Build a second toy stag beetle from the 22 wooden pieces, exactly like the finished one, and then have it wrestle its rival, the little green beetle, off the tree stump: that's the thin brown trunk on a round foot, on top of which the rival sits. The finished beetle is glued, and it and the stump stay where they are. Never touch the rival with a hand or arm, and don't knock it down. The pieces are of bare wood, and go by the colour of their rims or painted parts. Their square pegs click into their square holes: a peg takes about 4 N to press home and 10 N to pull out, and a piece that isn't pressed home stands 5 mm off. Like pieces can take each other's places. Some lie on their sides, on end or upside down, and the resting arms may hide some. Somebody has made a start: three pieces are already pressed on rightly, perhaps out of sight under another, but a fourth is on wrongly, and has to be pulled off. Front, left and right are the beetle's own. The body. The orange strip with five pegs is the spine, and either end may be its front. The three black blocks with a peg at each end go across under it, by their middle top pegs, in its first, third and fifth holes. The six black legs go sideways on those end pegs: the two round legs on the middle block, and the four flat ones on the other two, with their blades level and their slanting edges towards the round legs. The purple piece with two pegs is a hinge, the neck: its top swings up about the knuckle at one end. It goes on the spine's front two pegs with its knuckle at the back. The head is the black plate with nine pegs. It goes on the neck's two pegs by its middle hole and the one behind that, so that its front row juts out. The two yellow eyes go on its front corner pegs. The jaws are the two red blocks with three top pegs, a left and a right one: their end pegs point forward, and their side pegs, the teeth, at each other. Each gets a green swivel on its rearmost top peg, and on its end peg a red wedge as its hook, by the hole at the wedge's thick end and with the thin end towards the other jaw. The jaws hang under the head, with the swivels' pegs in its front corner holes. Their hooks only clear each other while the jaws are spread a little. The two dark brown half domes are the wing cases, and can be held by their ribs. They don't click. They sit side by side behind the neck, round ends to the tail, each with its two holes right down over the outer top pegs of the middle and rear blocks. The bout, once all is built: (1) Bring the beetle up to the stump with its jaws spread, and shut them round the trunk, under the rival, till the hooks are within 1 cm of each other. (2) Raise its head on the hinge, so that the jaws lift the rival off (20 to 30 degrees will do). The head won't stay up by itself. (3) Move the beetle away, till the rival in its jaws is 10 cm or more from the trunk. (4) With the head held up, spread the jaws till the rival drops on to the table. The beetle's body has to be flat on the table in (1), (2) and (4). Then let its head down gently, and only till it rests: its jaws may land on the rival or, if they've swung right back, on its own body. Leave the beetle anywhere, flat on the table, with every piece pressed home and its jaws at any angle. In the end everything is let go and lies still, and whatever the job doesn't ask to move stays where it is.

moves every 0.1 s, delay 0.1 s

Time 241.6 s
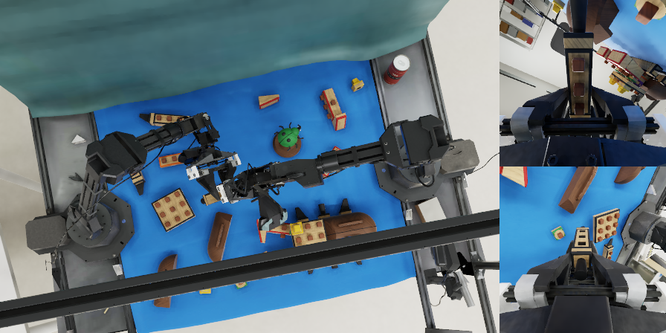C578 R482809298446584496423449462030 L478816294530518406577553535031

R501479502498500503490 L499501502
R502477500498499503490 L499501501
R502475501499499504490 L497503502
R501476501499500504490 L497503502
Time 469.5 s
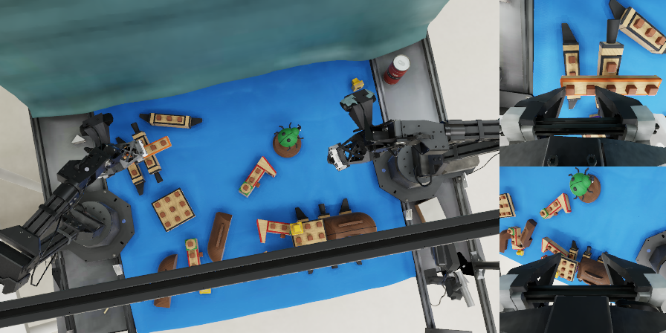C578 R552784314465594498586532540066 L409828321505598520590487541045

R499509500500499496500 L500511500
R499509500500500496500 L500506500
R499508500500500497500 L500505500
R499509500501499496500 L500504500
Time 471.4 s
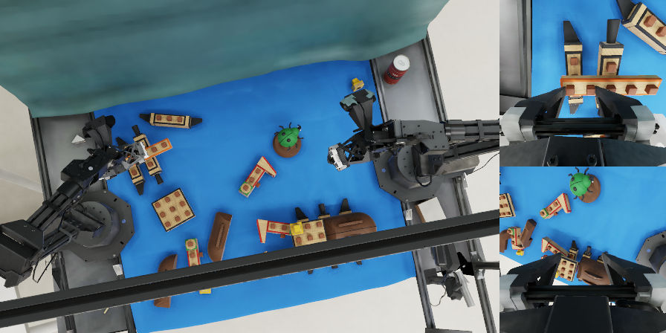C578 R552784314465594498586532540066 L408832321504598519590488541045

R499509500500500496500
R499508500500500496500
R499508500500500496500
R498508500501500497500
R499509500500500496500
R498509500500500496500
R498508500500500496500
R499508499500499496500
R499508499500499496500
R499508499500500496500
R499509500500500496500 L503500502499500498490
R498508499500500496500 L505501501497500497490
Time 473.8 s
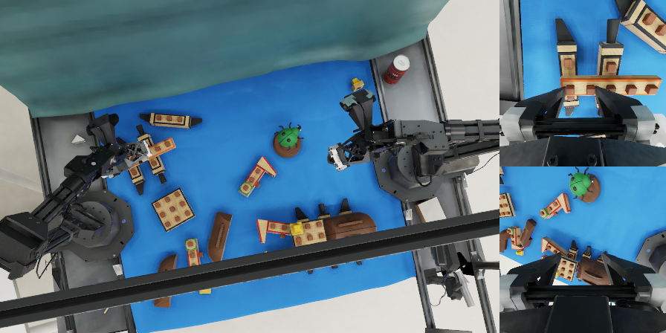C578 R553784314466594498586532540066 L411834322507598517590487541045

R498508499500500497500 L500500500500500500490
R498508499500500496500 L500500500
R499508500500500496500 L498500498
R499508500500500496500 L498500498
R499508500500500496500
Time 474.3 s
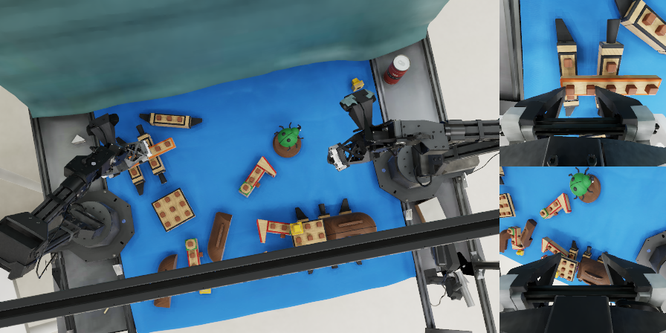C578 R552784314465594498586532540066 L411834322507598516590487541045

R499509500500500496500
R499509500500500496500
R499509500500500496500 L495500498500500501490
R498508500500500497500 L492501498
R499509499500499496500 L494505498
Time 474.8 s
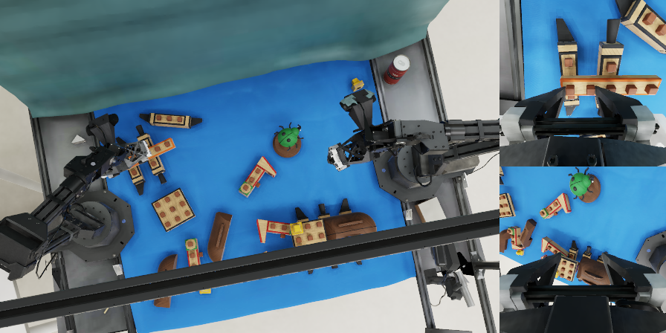C578 R552784314465594498586532540066 L410834322506598517591487541045

R499508500500500496500 L496507499
R499508500500500496500 L499508501
R499509500500500496500 L499509500
R498508500500500496500 L500508501
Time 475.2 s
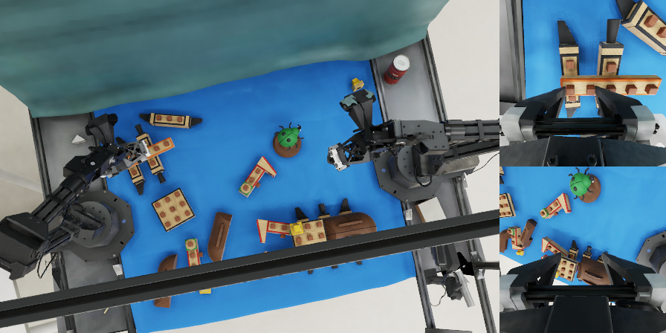C578 R552784314465594498586533540066 L410835323506598517590487541045

R499508500500500496500 L499507501
R499509500500500496500 L499505501
R498508500500499496500 L500502501
R499508500500500497500 L500499502
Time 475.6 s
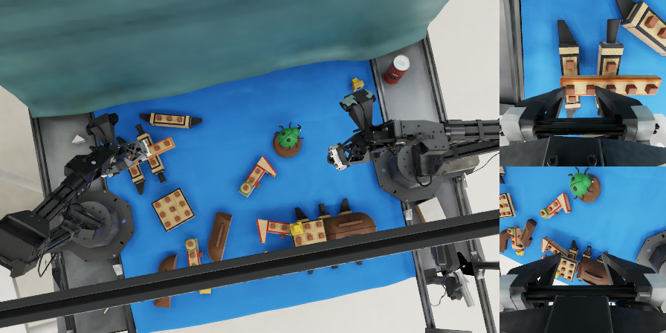C578 R552784314465594498586532540066 L410835323506598517590487541045

R498508500501500497500 L500497502
R499508500500500496500 L500498501497500501490
R498509500500500496500 L500502500495500502490
R499508500500500496500 L500506500493499502490
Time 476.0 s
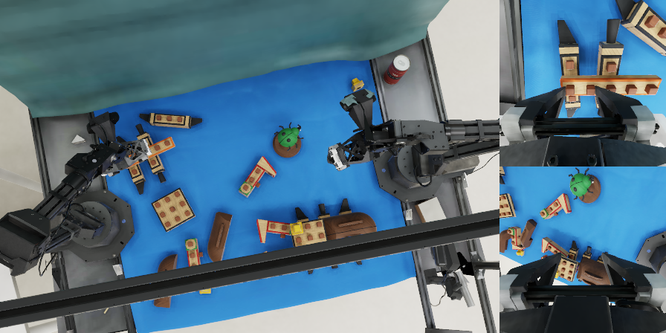C578 R552784314465594498586533540066 L410835323505599514591489541045

R499508500500500496500 L500507501492499502490
R498509499500500496500 L500507502492499503490
R498508499500500496500 L500505502492499503490
R498509500500500496500 L500503501492500503490
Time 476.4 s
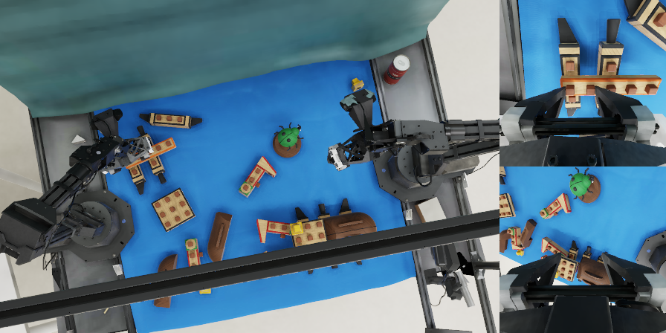C578 R552784314465594498586532540066 L410837324502600506591496542045

R499508500500499496500 L499502501492500503490
R499508500500499496500 L500501500495500501490
R498508500500500496500
R498509500501500496500 L499500500
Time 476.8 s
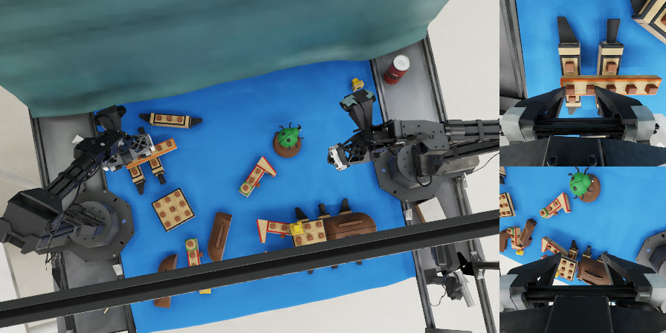C578 R553784314466594498586532540066 L410837324500600498591501541045

R498509499500500496500
R498508500500500497500 L500500500
R498508499500499496500 L500500500
R498508499500500496500
R499508499500500496500
R499509500500500496500
R499510500500500496500
R498508500500500496500
R499508499500500496500
R499508500500500496500
R499508500500500496500
R498508500500500496500
R499509499500499496500
R499508499500500497500
R498508500500500496500
R498508499500500497500
R499509500500500496500
R498509499500500496500
R499508499500500496500
R499508500500500496500
R499508500500500496500
R499508500500500496500
R498508500500500496500
R499508500500499496500
R499508500500500496500
R499509499500500496500
R498509500500500496500
R498508500500500496500
R498509500500500496500
R498508500500500497500
R499508500500500496500 L499502499
R499508500500500497500 L498505497500501501490
R499508500500500496500 L498506496499501502490
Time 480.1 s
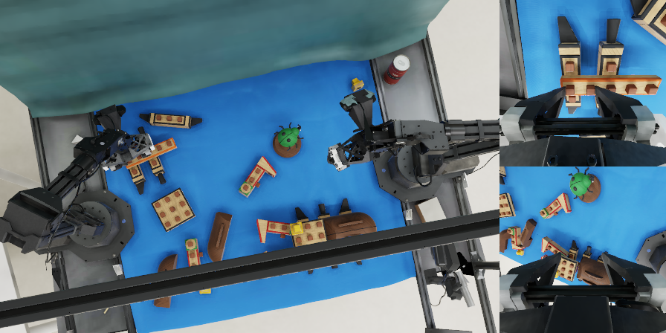C578 R552784314465594498586532540066 L410837324500600498591501542045

R498508500500500496500 L498507494
R498508500500500496500 L498508493
R499508500501500496500 L498508493
R498508500500500496500 L500500500500500500490
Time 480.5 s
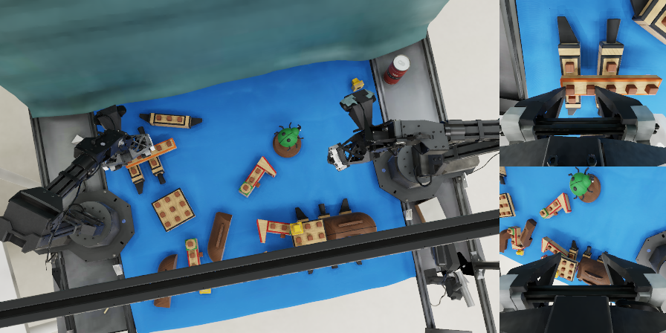C578 R552784314465594498586532540066 L410838324499600499591501541045

R499509500500499496500 L500500500
R499507500500500497500 L499501498
R498508499500499496500
R499509500500499496500 L499501498
R498508500500500497500 L500496500
R499509500500500496500 L500489501501499500490
R499508500501500496500 L500485502
R499509500500500496500 L502483502
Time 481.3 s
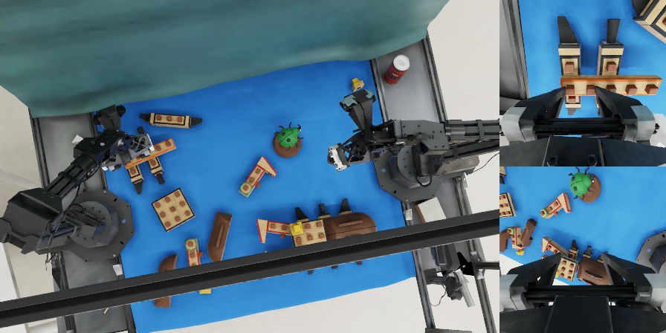C578 R552784314465594498586533540066 L409836324499600499591502540045

R499508500500499496500 L502483502
R499508500500500496500 L502484502
R499509500500500496500 L502488501
R498508499500500496500 L502493501
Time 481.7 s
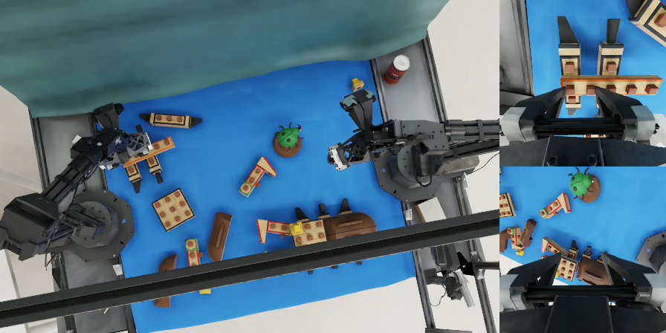C578 R552784314465594498586532540066 L409832324498600499592502540045

R499508500500500496500 L502495501
R499508500500500496500 L502496502
R498508500500500496500 L502495501
R498508500501500496500 L502496501
R499509500500500496500 L502497501
R498508500500500496500 L502497501
R498508500500500497500 L502496502
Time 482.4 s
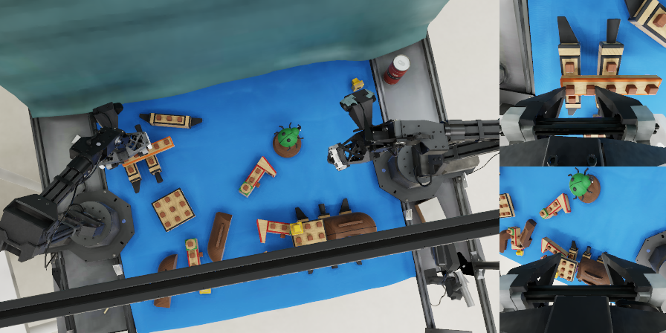C578 R552784314466594498586532540066 L409831324498600499591502540045

R498508498500499496500 L502497501
R498507499500499497500 L502496502
R499508499500500496500 L503496502
R499509500500500496500 L502496502
R499509499500500496500 L502497501
R499508500500500496500 L503496501
R499508500500500496500 L503496502
R499508500500500496500 L502497501
R499509499500500496500 L503497501
R498508500500500496500 L502497501
R498508500500500496500 L502497500
R498508499500499497500 L502496502
R499508499500500496500 L502497501
R499508500500500496500 L503496501
R498508499500500496500 L502497500
R499508499500500497500 L503497501
R499508499500500497500 L502489501
R499508500500500496500 L502483500
R498509500500500496500 L506478502500494498490
R499508500500500496500 L511477504499487497490
R499509499500499496500 L516480507497478497490
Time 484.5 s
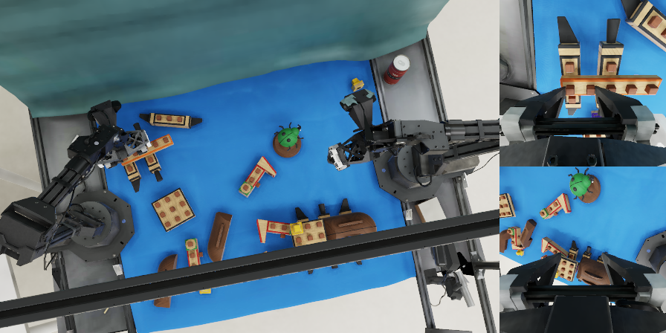C578 R552784314465594498586532540066 L410827325499600498590502544045

R499509499500500496500 L520483508496473496490
R498508500500500496500 L524487508495470496490
R499508499500500496500 L526488507494468496490
R498508500500500497500 L529489508493468496490
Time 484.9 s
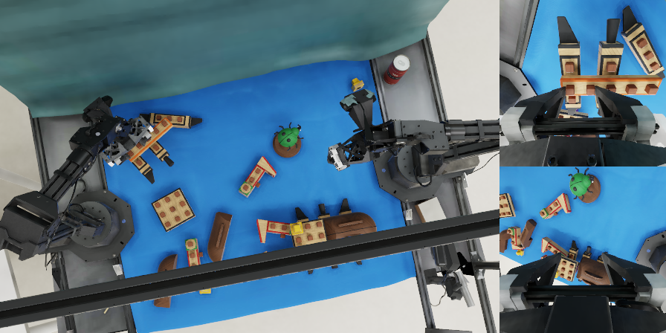C578 R552784314465594498586532540066 L416822328504600495569501573045

R498508499500499496500 L528490507492467497490
R499508500500500496500 L528491507492468497490
R499509500500500496500 L527491506492470498490
R499509500500500496500 L525496504493474498490
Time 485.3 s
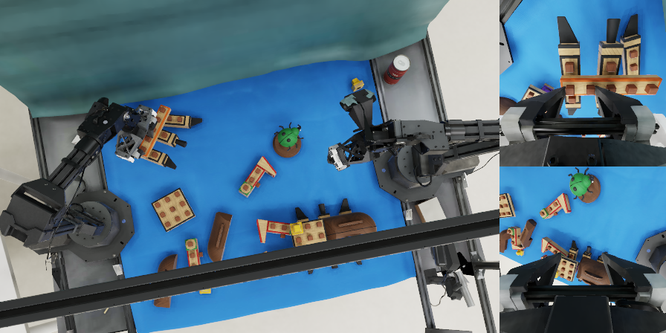C578 R552784314465594498586532540066 L424820332509599489533507594045

R499509499500500496500 L524500503493477498490
R498509499500500496500 L516511501496486499490
R499508499500499496500 L511521499498494499490
R499509500500500496500 L506523498
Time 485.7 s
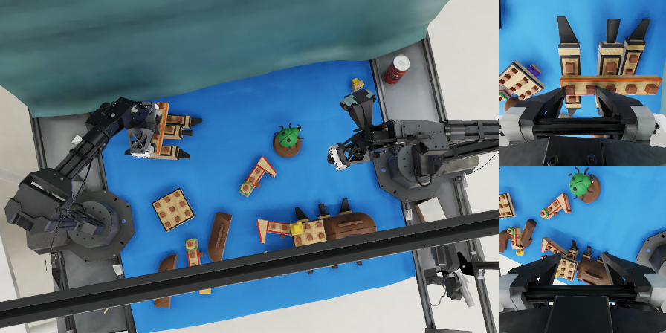C578 R552784314465594498586532540066 L430822334513598486510513599045

R498508500500500496500 L504522495
R499508499500499496500 L503513495
R499508499500500496500 L503505495
R498508500500500496500 L503500495
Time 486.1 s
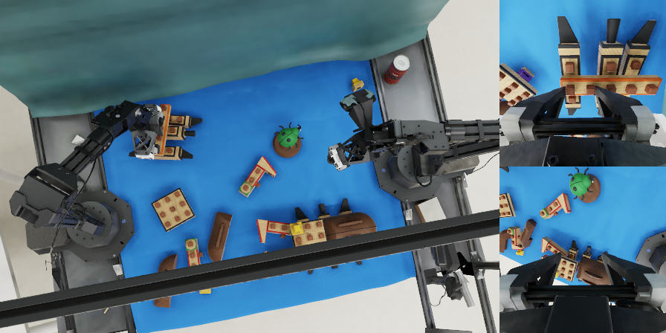C578 R552784314465594498586532540066 L430828334514598486508513599045

R498508500500500497500 L503499494
R498508499500500496500 L503500494
R498508500500500497500 L503500494
R499508500500499496500 L503500494
R498508500500500496500 L502500494
R499509500500500496500 L503499494
R498508500500500496500 L502499495
R499508500500500496500 L503500494
R498508500501500496500 L503499495
R499508499500499496500 L503500494
R498508500500500497500 L503500494
R499507500500500497500 L503500495
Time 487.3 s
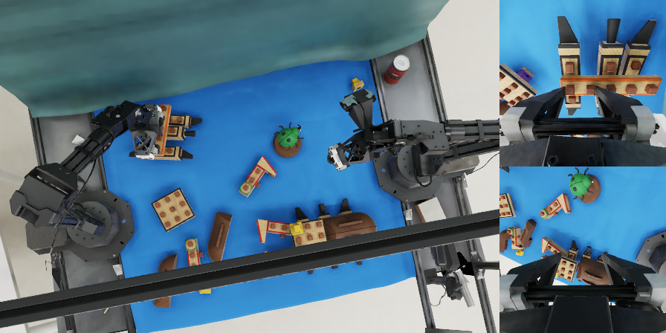C578 R552784314465594498586532540066 L430828334514598486508513599045

R498507499500499497500 L503499494
R498508499500500496500 L503498495
R498509499500499496500 L502499494
R499508500500500496500 L503499495
R498508500500500496500 L503500495
R499509500500500496500 L503499495
R499509500500500496500 L503499495
R499508500500500496500 L503499495
R499509500500500496500 L503499494
R499508499500499496500 L503498495
R498508499500499496500 L504497493
R499508500500500496500 L505496491500501500490
R498508500500500496500 L505496489
R498509500501499496500 L505497488500500501490
R499508500500499496500 L504501489
R499509499500500496500 L504502493
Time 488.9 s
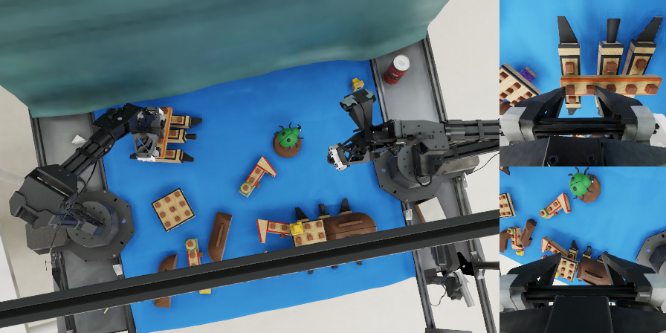C578 R552784314465594498586532540066 L431829332512598486509513599045

R499508500500500497500 L503503494498499500490
R499508500500500496500 L502503494
R498508500500500497500 L503503494
R499509499500500496500 L503504493
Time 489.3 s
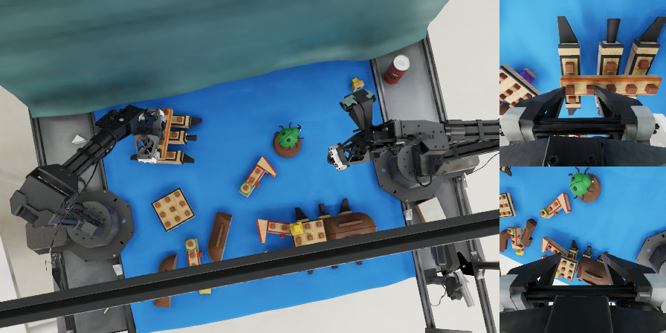C578 R552784314465594498586533540066 L431830332512598486509513599045

R499508500500499496500 L504504493
R499508500500499496500 L504504494
R499508500500500496500 L504504494
R498508500501500496500 L504503494
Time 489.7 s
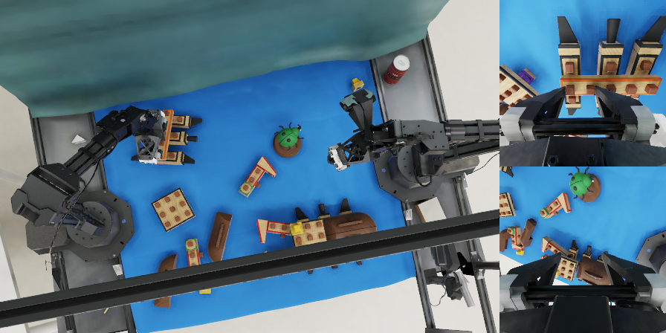C578 R552784314465594498586533540066 L432831332512598486509513599045

R498508500500500496500 L503504493499500499490
R498508500500500496500 L500500500500500500490
R498508500500500496500 L500500500
R498508499500500497500 L501500498
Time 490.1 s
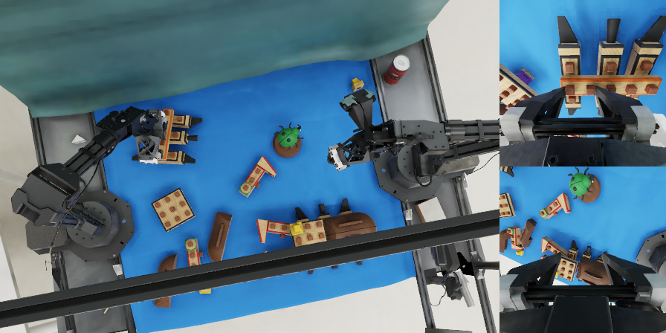C578 R552784314466594498586532540066 L432832332512598487509512599045

R498508500500500496500 L502497498
R498508500500500497500 L501498497
R499508500500500496500 L501498498
R498508499500500496500 L502498497
R499508499500500496500 L502498497
R499508500500500496500 L501496498499499498490
R498507500500500497500 L501495500499498497490
R499508500500500496500 L501498499499498498490
R499509500500500496500
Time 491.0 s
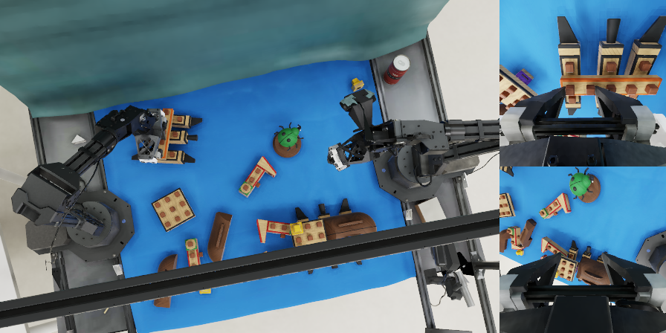C578 R552784314466594498586532540066 L431832332513598486509513599045

R499509499500500496500 L502501495
R498508499500500497500 L503503492499500499490
R498508500500500496500 L503505490
R498508500500500497500 L504503489
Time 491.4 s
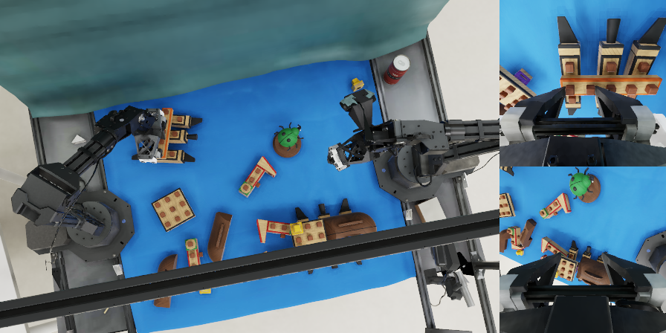C578 R552784314466594498586532540066 L431832333513598487508512599045

R499509500500500496500 L505501488
R499508500500500496500 L505500488497501501490
R499509500500500496500 L506499487496501500490
R499508500500500496500 L507499486497502500490
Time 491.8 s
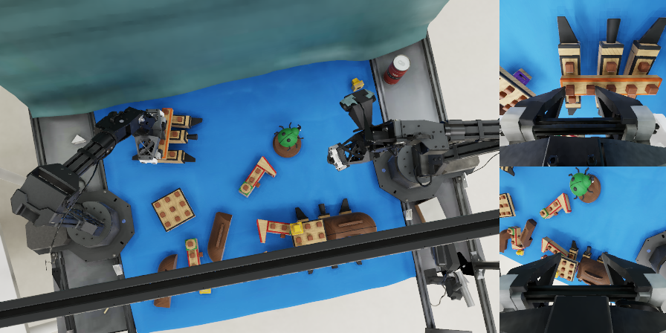C578 R552784314465594498586532540066 L432832332513598488508511599045

R499509500500500496500 L507499486497501500490
R499508500500500496500 L506500487497501500490
R499509499500500496500 L506499488
R499508500500500496500 L505499488
